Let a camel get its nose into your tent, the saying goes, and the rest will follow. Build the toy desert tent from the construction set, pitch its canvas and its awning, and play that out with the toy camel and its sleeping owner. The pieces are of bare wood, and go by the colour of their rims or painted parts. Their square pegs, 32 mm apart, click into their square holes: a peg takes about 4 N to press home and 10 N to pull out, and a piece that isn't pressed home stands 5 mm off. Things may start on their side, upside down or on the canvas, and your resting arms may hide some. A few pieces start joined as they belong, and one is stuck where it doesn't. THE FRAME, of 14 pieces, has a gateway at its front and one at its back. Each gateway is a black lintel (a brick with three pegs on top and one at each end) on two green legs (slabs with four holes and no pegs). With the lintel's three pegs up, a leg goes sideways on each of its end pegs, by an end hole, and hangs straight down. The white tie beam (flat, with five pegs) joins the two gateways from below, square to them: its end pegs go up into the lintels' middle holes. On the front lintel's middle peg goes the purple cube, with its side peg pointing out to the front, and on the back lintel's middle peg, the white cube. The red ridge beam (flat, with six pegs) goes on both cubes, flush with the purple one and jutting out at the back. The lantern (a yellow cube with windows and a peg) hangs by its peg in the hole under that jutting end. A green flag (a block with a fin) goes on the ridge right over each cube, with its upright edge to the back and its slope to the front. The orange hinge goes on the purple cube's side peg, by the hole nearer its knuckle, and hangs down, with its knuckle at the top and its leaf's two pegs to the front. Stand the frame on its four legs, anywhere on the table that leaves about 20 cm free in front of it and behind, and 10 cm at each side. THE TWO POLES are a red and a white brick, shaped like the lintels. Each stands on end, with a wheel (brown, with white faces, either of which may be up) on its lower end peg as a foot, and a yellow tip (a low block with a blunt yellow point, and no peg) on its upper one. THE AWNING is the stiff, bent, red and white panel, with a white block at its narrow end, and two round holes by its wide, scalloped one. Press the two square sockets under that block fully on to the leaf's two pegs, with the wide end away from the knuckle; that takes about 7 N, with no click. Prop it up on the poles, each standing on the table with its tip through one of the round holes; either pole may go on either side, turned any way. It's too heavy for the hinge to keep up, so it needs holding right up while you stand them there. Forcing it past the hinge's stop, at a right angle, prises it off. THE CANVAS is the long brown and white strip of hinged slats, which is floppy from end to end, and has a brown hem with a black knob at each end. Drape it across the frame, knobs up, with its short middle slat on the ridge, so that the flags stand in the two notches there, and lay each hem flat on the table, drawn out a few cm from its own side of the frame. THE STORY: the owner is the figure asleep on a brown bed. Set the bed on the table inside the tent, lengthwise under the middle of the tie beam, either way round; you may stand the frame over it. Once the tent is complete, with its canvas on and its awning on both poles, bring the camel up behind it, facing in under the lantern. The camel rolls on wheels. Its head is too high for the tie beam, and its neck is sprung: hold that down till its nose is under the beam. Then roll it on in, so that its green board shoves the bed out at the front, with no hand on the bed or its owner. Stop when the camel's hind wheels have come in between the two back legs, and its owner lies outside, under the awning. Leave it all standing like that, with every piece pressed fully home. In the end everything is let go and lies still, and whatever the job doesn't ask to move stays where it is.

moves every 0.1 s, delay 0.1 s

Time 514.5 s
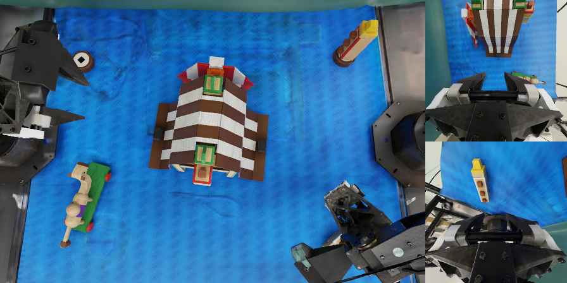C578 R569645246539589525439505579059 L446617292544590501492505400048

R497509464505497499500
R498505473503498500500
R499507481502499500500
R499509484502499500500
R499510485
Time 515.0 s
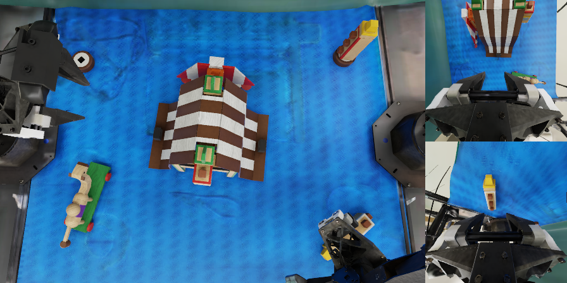C578 R568651236541585532437501578059 L446617292544590501492505400048

R499508486501499501500
R499503490
R500502493
R500502495
R500504496
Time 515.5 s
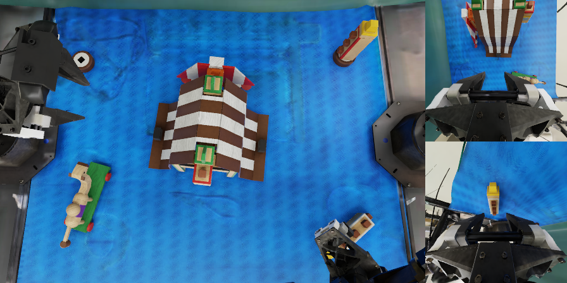C578 R568655233541585534436500577059 L446617292544590501492505400048

R502505497
R503505499
R504504500
R504502500
R503499500
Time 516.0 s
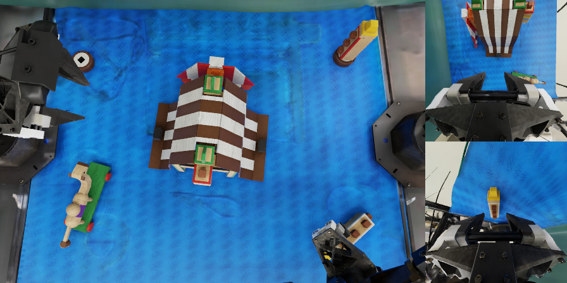C578 R568658233540585533436500577059 L446617292544590501492505400048

R503498499
R503498500
R503498499
R503497499
R503497499
R503497499
R503498499
R503497499
R503497499
R503497499
R503497500
R507505502
R509512505
R508512505
R507511504
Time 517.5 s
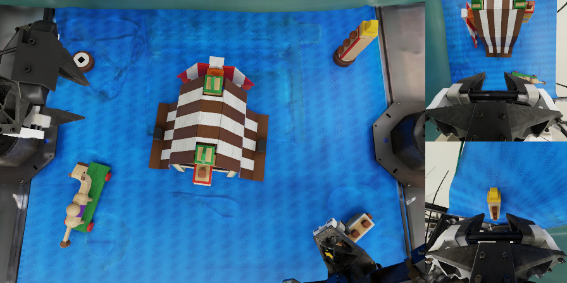C578 R570661234540585533436500577059 L446617292544590501492505400048

R506510504
R506509503
R505508503
R504504502
R504504502
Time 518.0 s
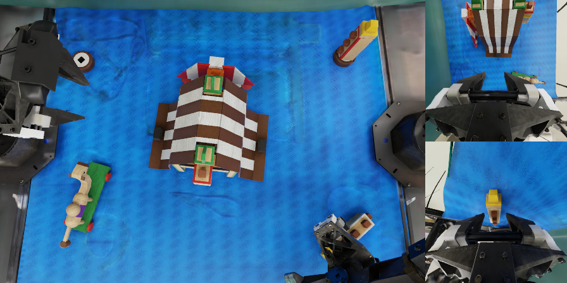C578 R571665235540586533436500577059 L446617292544590501492505400048

R505505502
R505506503
R505504502
R503502501
R503500501
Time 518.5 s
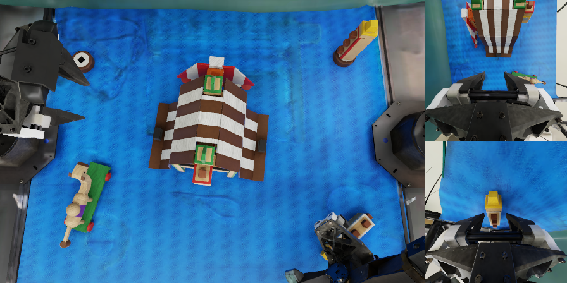C578 R572667236540586533436500577059 L446617292544590501492505400048

R503499501
R502499500
R502499500
R502499501
R502499500
R502499500
R502499500
R502499500
R502498500
R502499500
R502499500
R502499500500500499460
R501499501500500499460
R501498500500500500460
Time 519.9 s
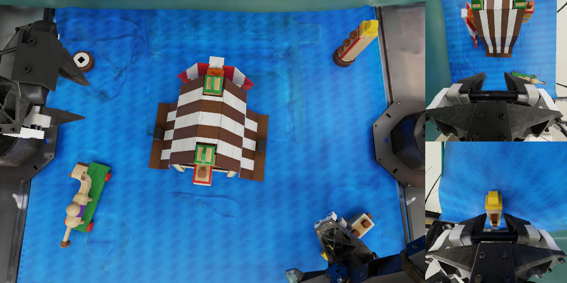C578 R573667236540585533437500577031 L446617292544590501492505400048

R500498500500500500470
R500498500500499500470
R500498500500499500470
R500498500
hold
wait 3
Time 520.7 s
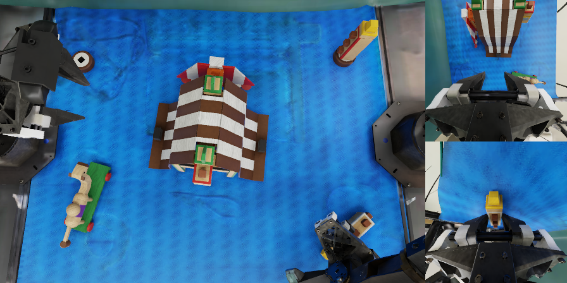C578 R573667236541585534436500577031 L446617292544590501492505400048

hold
R498484497498500502490 L509498491503502503500
R496470495497500503490 L517497483507506506500
R495471495497500503490 L516496482506507505500
R491470496496500506490 L517494479508506503500
R488469497495499508490 L521492476511505502500
R488474497495499508490 L518492477510506502500
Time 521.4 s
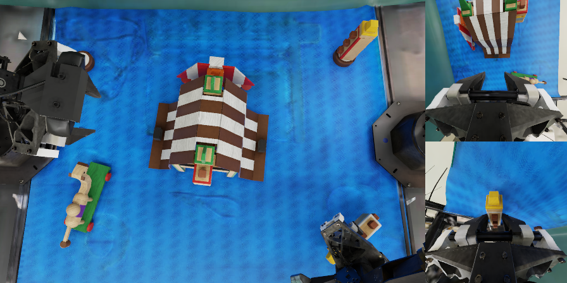C578 R572657235536588532435499576031 L452617284537593507484514402048

R484476497494499510490 L519492476511505500500
R479475497493499513490 L522490476513502498500
R477475497492498514490 L522491474513503497500
R475474496492498515490 L523490471513502495500
R473474497492499516490 L524489472513500493500
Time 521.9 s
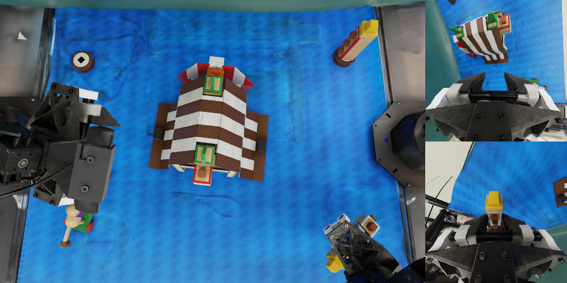C578 R565648234521594526433495574031 L461616272537590522479531407048

R474474497492499516490 L523489473513499492500
R471471498492499517490 L524488472512498490500
R468468498492498518490 L525487471513497487500
R471471498493499516490 L521488476510498488500
R470470498493499516490 L519487476509498487500
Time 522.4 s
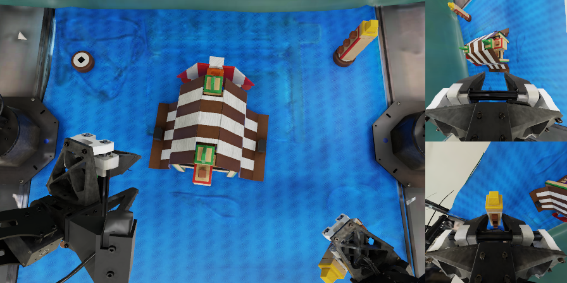C578 R556637233498599517432487572031 L471614259547579539486550415048

R468468497493499517490 L521486477509496486500
R469469497494499516490 L519487480508496487500
R468467498494499517490 L518487480507497486500
R467465498494499518490 L518486480506496484500
R468465499494499517490 L517486481505497484500
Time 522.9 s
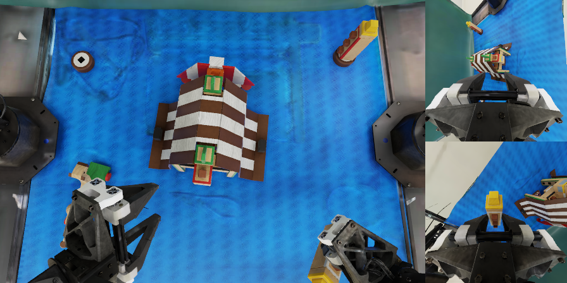C578 R545626232477597509433477571031 L480613250558564550500561421048

R467465499495499517490 L516486481504497484500
R466463499496499518490 L516486482504496484500
R465461498496499518490 L515485482504496484500
R465460499496499518490 L514484482503497484500
R464459499496499518490 L514484484502497483500
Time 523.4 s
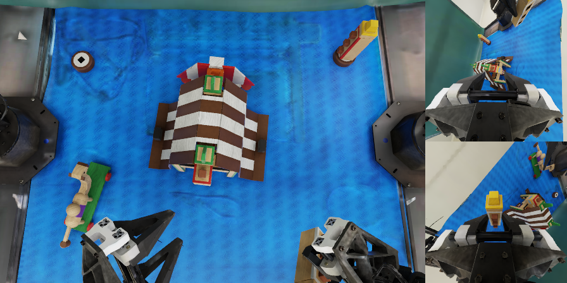C578 R533614231456590505437465570031 L487612241567548557516565426048

R464459500496500518490 L514484484501497483500
R474469501496500513490 L510485490501498487500
R472472500498500513490 L510484488501498486500
R466471498499500514490 L512483486500498483500
R466473498499500514490 L511483486500498483500
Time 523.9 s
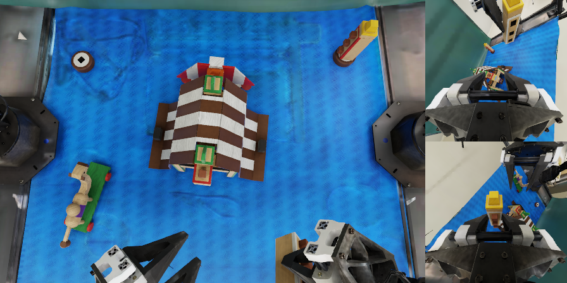C578 R522602230439579501443455569031 L493610234573533560531563429048

R472488500500500510490 L512482483499498481500
R477500500500500508490 L515481480499498478500
R482510500501500504490 L516481482498498478500
R487517500501501501490 L516481485498499479500
R491516501 L509481492498499485500
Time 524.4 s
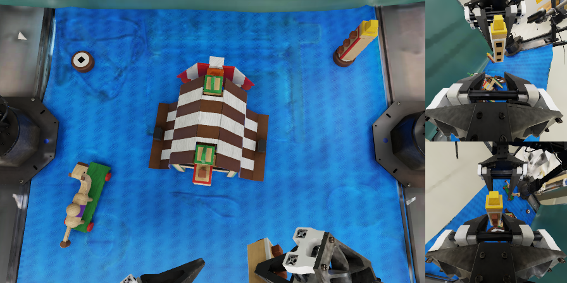C578 R515602228433574501446449567031 L500609225578514561547553429048

R493509502 L508487501498499490500
R494503503 L508491507498499493500
R495502504 L508493508498500494500
R495501503 L507491509499499495500
R495501504 L504492508500499497500
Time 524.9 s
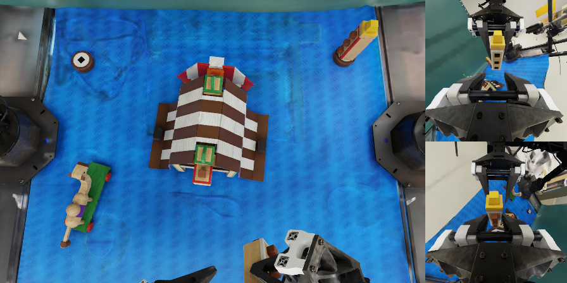C578 R514604228433574502446449567031 L504610225579509561550548428048

R495501503 L502494506
R495501504 L502495506
R495501504 L502496506500499498500
R495501503 L502496506
R495501504 L501494506
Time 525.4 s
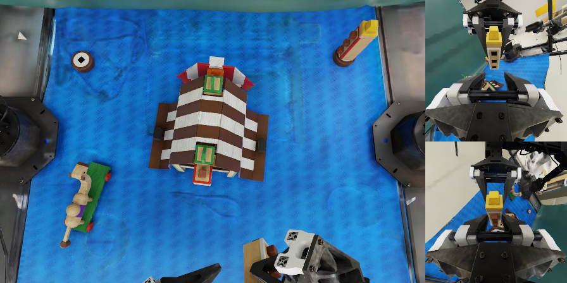C578 R514604228433574502446449567031 L505613224579509561549550429048

R495501504 L500491507
R495501504 L500488506
R495501504 L500488506
R495501504 L499488507
R496500503 L500488507
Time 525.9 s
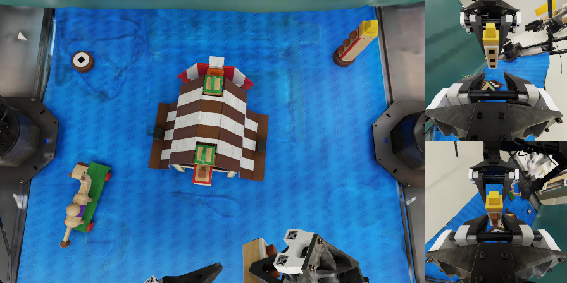C578 R514604229433574502446449568031 L505614224579509561549550429048

R498500501 L500488506
L499488507
L499488507500499497500
L499488507
L499487506
L499488507
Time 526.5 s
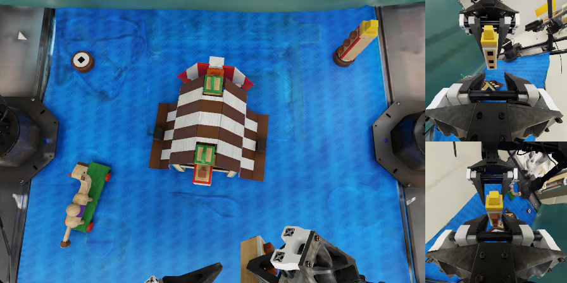C578 R513604229433574502447449568031 L505614224579508561549550429048

L499488507
L499488506
L499488506
L499488507
L499488507
L499488507
L499488507
L499488507
L499489506
L499489505
L499490504
L499490504
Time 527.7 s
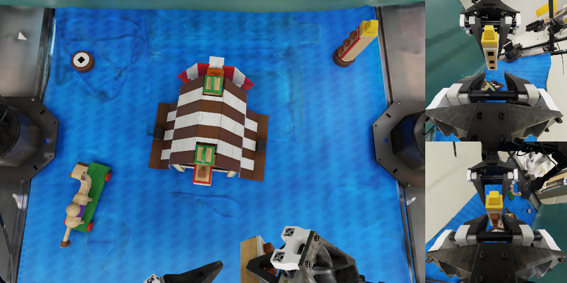C578 R513604229433574502447449568031 L505614225579507561550550430048

L498489503
L498489503
L498489503
L498489503
L498489503
L498490503
L499494502
L500496501
L500498501
L500498501
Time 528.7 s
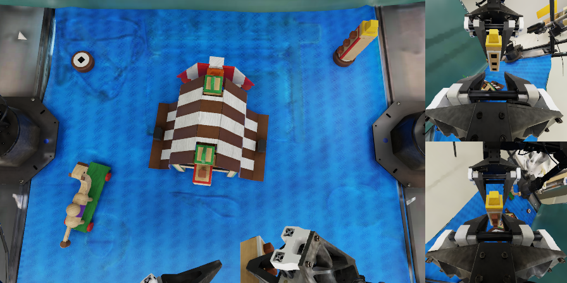C578 R513604229433574502447449568031 L505612226579507561551549429048

L507499507
L513499512
L515499514
L513499512
L511499509
L509499506
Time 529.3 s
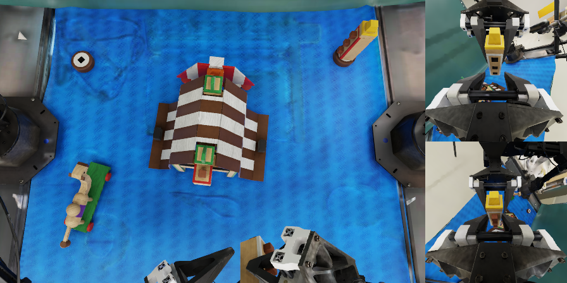C578 R513604229433574502447449568031 L510612231578507562551549430048

L508499505
L506499503
L506500503
L506500504
L507499505
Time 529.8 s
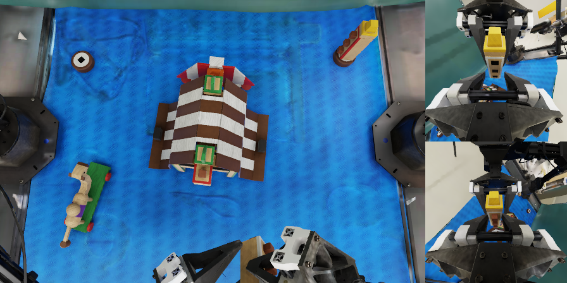C578 R513604229433574502447449568031 L513612233578507562551549429048

L506500504
L504500501
hold
hold
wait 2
L501500499500500499460
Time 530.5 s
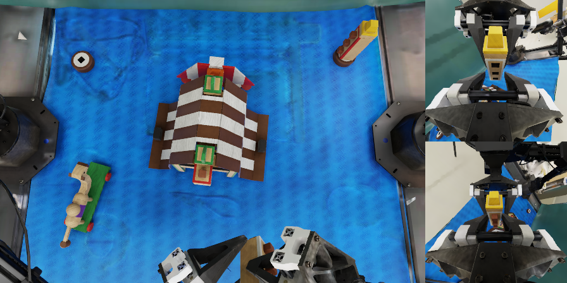C578 R513604229433574502447449568031 L514612234578507562551549429048

L501499499500500499460
L500500499500500500466
L500500500500499500470
L500500500500500499470
L500500500500500500470
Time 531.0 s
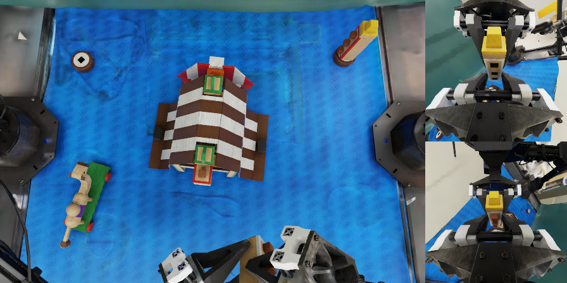C578 R513604229432574503447449568031 L514612234579507561551549429031

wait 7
R500501500501500500529
R500501500501500500529
R500501500500500500525
R500500500500500500506
hold
hold
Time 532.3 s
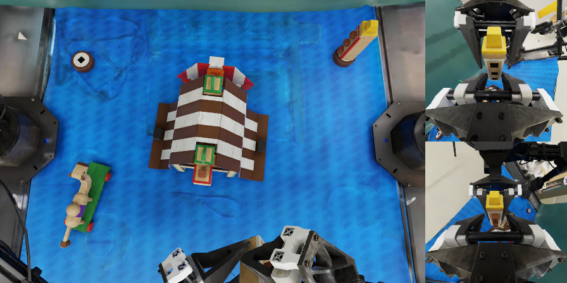C578 R513604229433574503447449568059 L514612234579507561551549429031

hold
R505494501
R510489501
R510488500
R511485498
R509485498
R509484499
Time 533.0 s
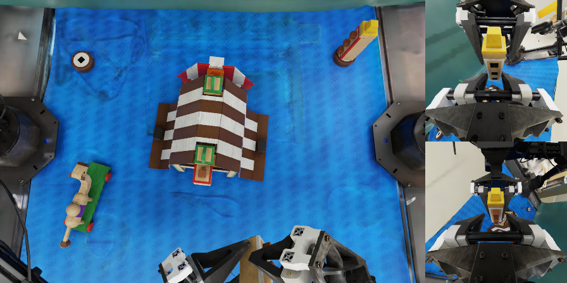C578 R516602229434575504447449568059 L514612234579507561551549429031

R509485499
R508486499
R508486499
R508486499
R506488498
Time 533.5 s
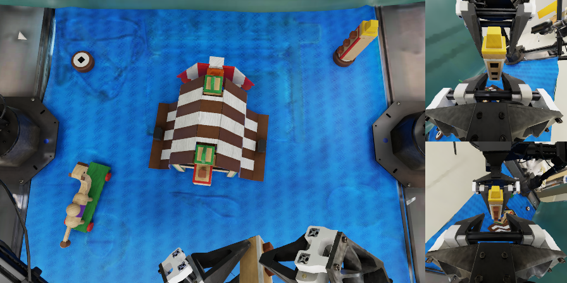C578 R519599230434575504447449568059 L514612234579507561551549429031

R504490499
R503492499
R502493499
R502493499
R502493499
R502493499
R502493499
R502493499
R502494499
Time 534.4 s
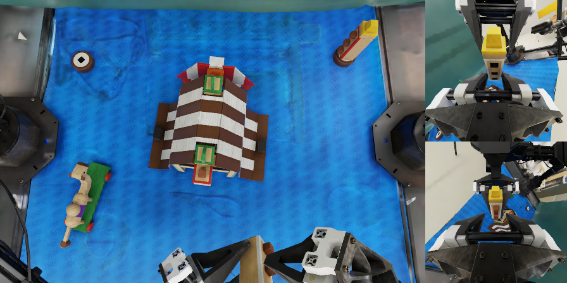C578 R520598229433574503447449568059 L514612234579507561551549429031

R501497500
R500497500
hold
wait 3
R511500503500499498500
R522498505500499496500
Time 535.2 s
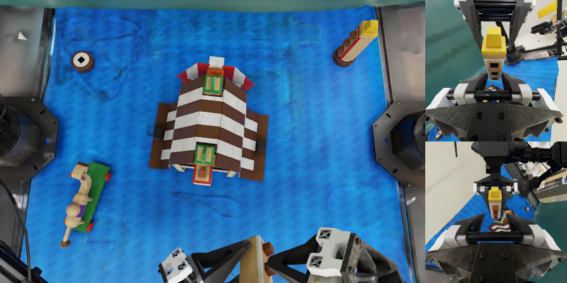C578 R520596229433574503447450568059 L514612234579507561551549429031

R534504509499498493500
R539514513498496490500
R536517514498496489500
R536520514497497489500
R537522515497497488500
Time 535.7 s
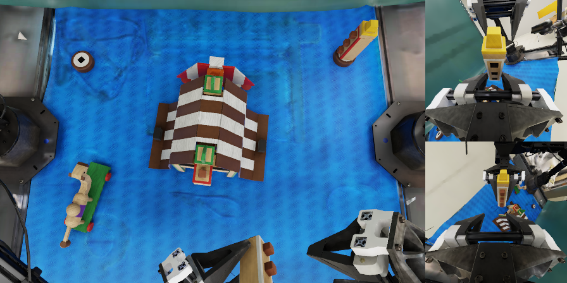C578 R535597233441581495438459567059 L514612234579507561551549429031

R538523516497497488500
R525518512499499491500
R525519513498499491500 L497491504498499498490
R530522515497498490500 L493483508495499497490
R535523517496498489500 L490473512493499496490
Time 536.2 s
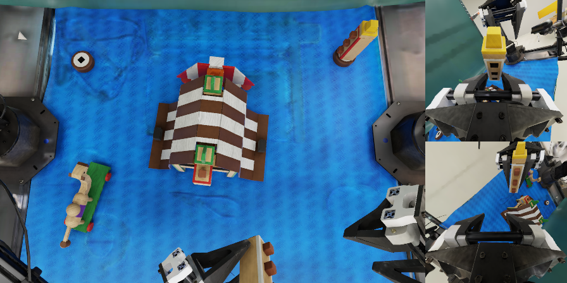C578 R549601238451586487431470566059 L514611234578507562552547429031

R524519512498499491500 L491478510495499497490
R525520512498499491500 L486482516493498497490
R530522513497499490500 L481486524491497498490
R533523514496498490500 L478483528490497497490
R528523512496499491500 L475487531489497498490
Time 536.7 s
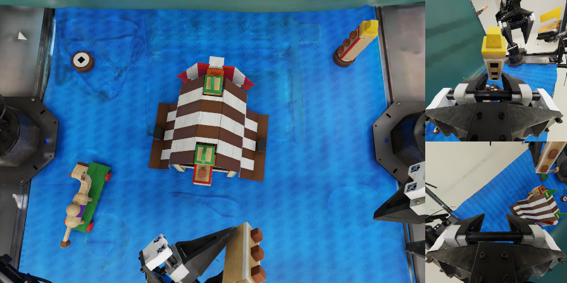C578 R563605243460589479426482564059 L507603241577511563556535425031

R524524510497499492500 L473493533489496499490
R521525509498500492500 L471496534489496499490
R513520506500500494500 L481499523493497500490
R506521503501500495500 L481502523493497500490
R502523502501500495500 L478505526492496500490
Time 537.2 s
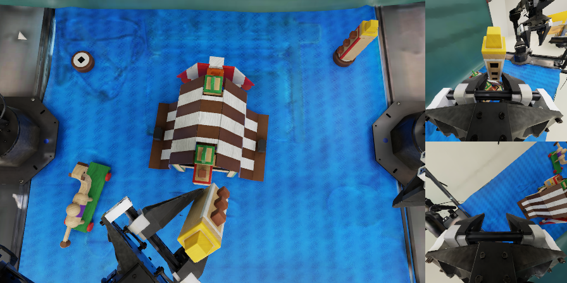C578 R570610246465590473424489564059 L497600253574518564561522424031

R502525501501501496500 L473505532490495499490
R501521501501501496500 L481504522494497500490
R500516501502501496500 L481507522494496500490
R500513501502501496500 L478510525493496499490
R500512501502501496500 L474511532491494499490
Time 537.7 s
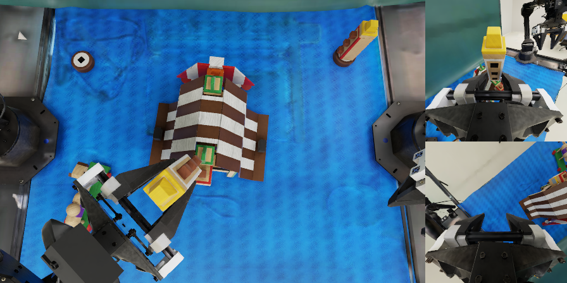C578 R571613247466590473423490564059 L488601263571525566566509426031

R500512501502501496500 L482509522494496500490
R500512501502501496500 L482510522494495500490
R500512501502501496500 L478513524493494500490
R500512501502501496500 L474514531491493500490
R500512501502501496500 L483512522495495501490
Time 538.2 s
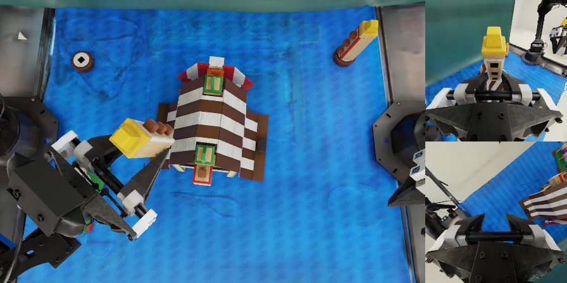C578 R571614247466590473424490564059 L478603275566532568573496432031

R500510501502501497500 L483514521495494500490
R500509501 L479516523493493499490
R500508500 L475518529492491499490
R500508500 L474518531492490499490
R500508500 L474520531492489500490
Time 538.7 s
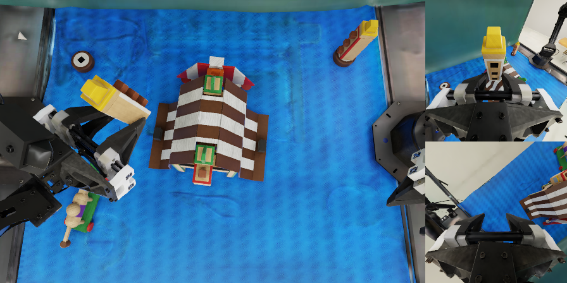C578 R571614247466590473424490564059 L468606286559539571580484442031

R500508500 L476520527493490500490
R500508500 L476520527493489500490
R500506500 L475522528493488500490
R500505500 L478520524494489500490
R500505500 L478521524495488501490
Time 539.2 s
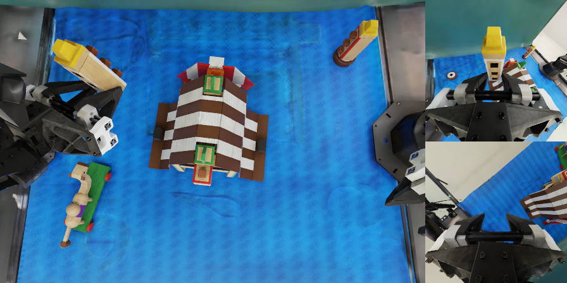C578 R571615247467591474424491564059 L457612299548546575588471461031

R500504500 L477522526494487501490
R500505500 L481520522496489501490
R500505500 L480521522496487501490
R500505501 L478523524496485502490
R500505501 L483520519497488503490
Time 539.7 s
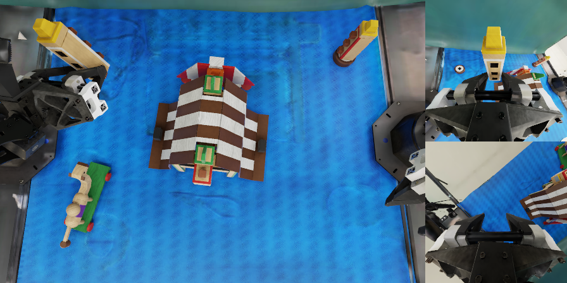C578 R571615247467591474424491564059 L448618309535552578592464483031

R500505500 L482520520498486504490
R500505500 L480522521497484503490
R500504500 L476527525497480505490
R500505500 L476530525498479508490
R500504500 L477530523498479509490
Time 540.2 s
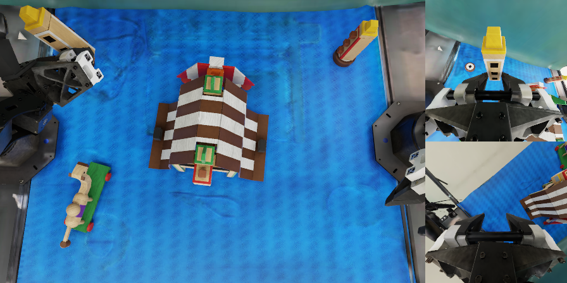C578 R571615247467591474424491564059 L439625319514557581592463510031

R499504501 L477528522498479509490
R500504500 L479526521498479508490
R500504500 L481525520498479508490
R500505500 L481526519498479509490
R500504500 L482526518497480509490
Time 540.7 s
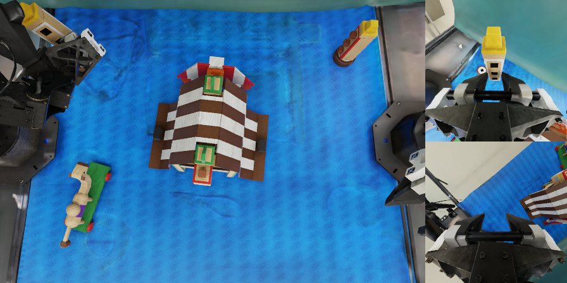C578 R571615247467591474424491564059 L430634329483560579586470541031

R500504500 L483527517497480510490
R500504500 L484528517497480511490
R500504500 L486531514497482513490
R499503500 L488532511497485514490
R499503500 L492526507497490511490
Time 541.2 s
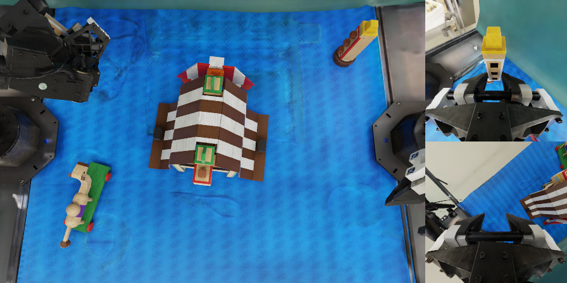C578 R571615247467591474424491564059 L423645337454558568574482565031

R499502500500500499500 L495523503497494509490
L497521501498497507490
R499501499 L497520500498498506490
R498501499 L497517500498499506490
L497515500498499505490
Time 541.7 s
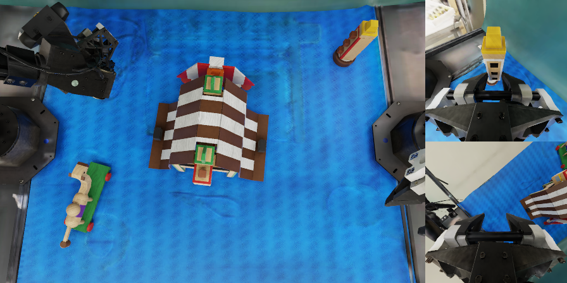C578 R571615247468591474424491564059 L422653338447555564571488569031

L497513500499499504490
L498513500499499503490
L497513499499500503490
L497513499499500503490
L496510499499500504490
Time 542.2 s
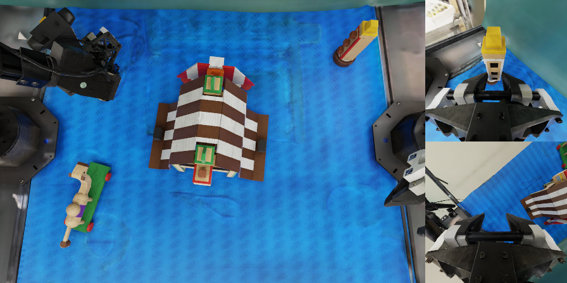C578 R571616247468591474424492564059 L422656338447556564570488570031

L495507498499500504490
L495505498499500504490
L495505498499500504490
L495505498499500504490
L495505498498500504490
L495505498499500504490
L495505498499500504490
L495505498499500504490
L494505498499500504490
L495505498498500504490
L494505498498500504490
L494505498499499504490
L494505498499500504490
L494505498499500504490
L494505498499500505490
L494505498498500505490
L494504498498499504490
L494504498499499504490
L494504498499499504490
L497502499499500503490
L499500499499500501490
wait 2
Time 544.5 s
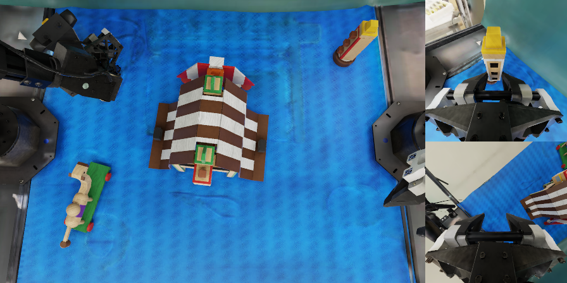C578 R570615247468591474424492564059 L423657338447556564570487570031

L498502499
L498502499
L498502499
L498502499
L498502499
L498502499
L498502499
L498502499
L498502499
L498502499
L498502500
L498501500
